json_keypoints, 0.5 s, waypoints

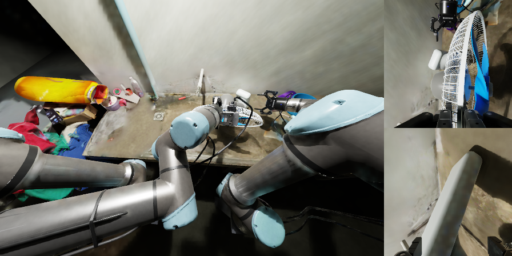R 647 -384 182, 53 72 -44, -65 1 -76, 87. L 414 -99 360, 70 -36 -61, -67 -3 -75, 14. Camera 91 -16 746, 50 8 -86, 8 -100 -5
{"right": {"points": [582.8, -470.5, 234.9, 681.7, -385.0, 222.3, 612.3, -383.4, 141.1]}, "left": {"points": [329.5, -55.9, 433.9, 402.5, -99.6, 347.7, 424.9, -98.8, 372.7]}}

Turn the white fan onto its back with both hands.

{"right": {"points": [616.1, -459.7, 149.2, 738.1, -412.0, 137.4, 664.1, -358.1, 80.8]}, "left": {"points": [329.9, -55.2, 430.5, 407.0, -98.3, 348.7, 420.6, -97.8, 363.9]}}
